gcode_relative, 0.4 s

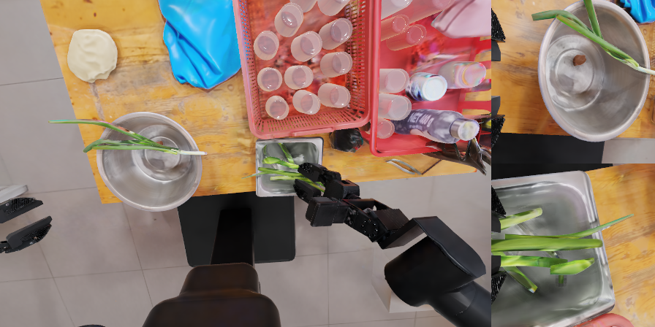R 194 -227 108, 9 47 -88, 96 -28 -5, 21. L 206 393 223, 11 -60 -79, -98 -17 -1, 32. Camera 451 -108 738, -31 4 -95, -9 -100 -1

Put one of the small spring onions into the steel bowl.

T1 G91 G1 X-0.1 Y-0.5 Z0.1 A-0.3 B0.0 C0.0 S14.8
T2 G91 G1 X0.0 Y0.0 Z0.0 A0.0 B0.0 C0.0 S33.4
